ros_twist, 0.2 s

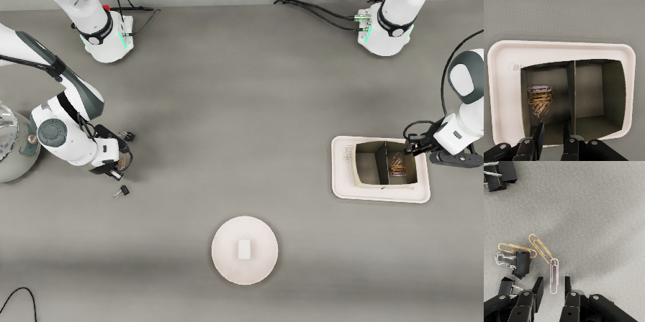R 512 -431 17, -2 1 -100, 57 82 0, 29. L 491 498 141, -1 -21 -98, -4 -98 21, 26. Camera 835 42 1035, -34 -4 -94, -1 100 -4

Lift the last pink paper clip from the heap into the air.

right_twist: {linear: {x: -0.001, y: 0.001, z: -0.002}, angular: {x: 0.02, y: 0.00, z: 0.02}}
right_gripper: {position: 0.028}
left_twist: {linear: {x: 0.000, y: 0.000, z: 0.000}, angular: {x: 0.00, y: 0.00, z: 0.00}}
left_gripper: {position: 0.026}
